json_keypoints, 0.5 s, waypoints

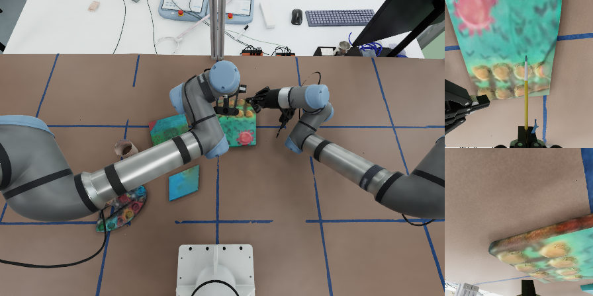R 690 -141 62, 38 64 -67, -86 51 0, 0. L 689 -52 136, 49 -9 -87, 11 99 -4, 4. Camera 194 -4 829, 34 -2 -94, -1 -100 2
{"right": {"points": [644.4, -217.6, 142.0, 698.6, -146.3, 61.5, 681.5, -136.0, 61.6]}, "left": {"points": [630.3, -41.7, 240.5, 689.9, -40.3, 135.6, 687.1, -64.5, 136.6]}}

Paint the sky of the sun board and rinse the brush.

{"right": {"points": [644.3, -218.0, 141.6, 698.7, -146.7, 61.2, 681.4, -136.3, 61.2]}, "left": {"points": [612.3, 171.4, 246.8, 670.4, 125.0, 152.1, 659.8, 108.4, 155.8]}}
